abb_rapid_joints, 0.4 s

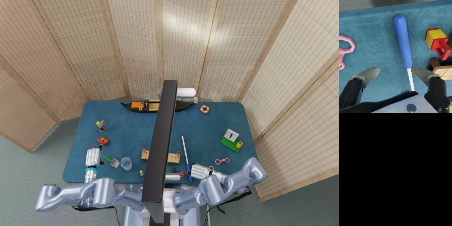R joints 26 -72 -13 -82 -133 74 -37, 205 -213 71, 42 10 -90, 5 99 13, 49, tips 4 64 133, 5 134 140, -7 87 84, -25 86 81, -44 91 80. L joints 5 -67 -2 -112 87 91 23, 274 377 172, 46 -27 -85, 89 20 42, 98, tips -1 38 136, -2 153 144, 11 83 87, 29 83 82, 48 89 80. Camera -164 -31 1333, 55 0 -83, 2 -100 2
T_ROB_R: MoveAbsJ [25.7,-71.9,-13.4,-82.1,-133.1,74.4,-37.3], vmax, fine, tool0;
T_ROB_R: g_MoveTo 49.0;
T_ROB_R: Set_thumb [3.5,64.3,132.9];
T_ROB_R: Set_index [5.0,134.4,140.3];
T_ROB_R: Set_middle [-6.9,86.8,83.7];
T_ROB_R: Set_ring [-25.1,86.3,80.8];
T_ROB_R: Set_little [-44.3,90.8,80.1];
T_ROB_L: MoveAbsJ [5.1,-67.0,-2.1,-112.0,87.2,90.8,22.5], vmax, fine, tool0;
T_ROB_L: g_MoveTo 98.0;
T_ROB_L: Set_thumb [-1.5,37.8,136.1];
T_ROB_L: Set_index [-2.1,152.8,144.1];
T_ROB_L: Set_middle [11.1,82.8,86.9];
T_ROB_L: Set_ring [29.0,83.5,82.3];
T_ROB_L: Set_little [47.8,89.5,80.0];

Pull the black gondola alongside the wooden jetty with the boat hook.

T_ROB_R: MoveAbsJ [29.4,-70.8,-14.3,-85.5,-135.5,69.2,-40.4], vmax, fine, tool0;
T_ROB_R: g_MoveTo 44.6;
T_ROB_R: Set_index [5.0,133.5,140.2];
